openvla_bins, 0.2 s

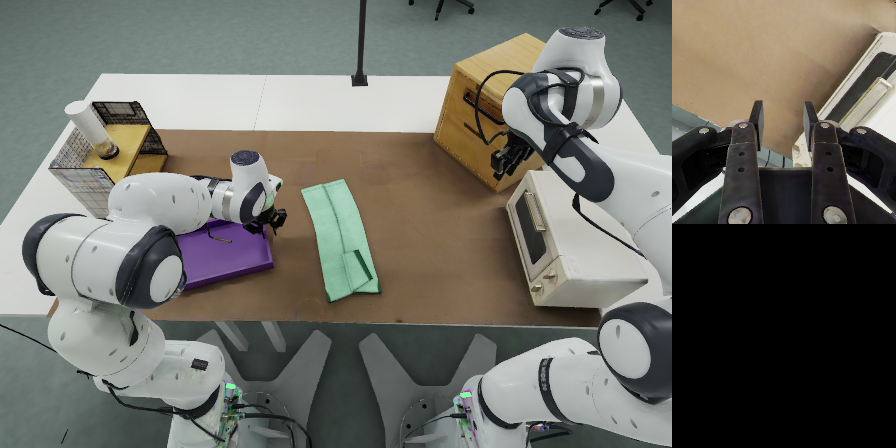R 415 -126 892, 1 56 83, 87 -41 27, 34. L -216 29 1165, 2 57 82, 95 -27 17, 33. Camera 1008, -1 -56 -83

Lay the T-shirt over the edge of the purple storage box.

128 128 128 128 128 128 96 128 118 114 128 128 128 96
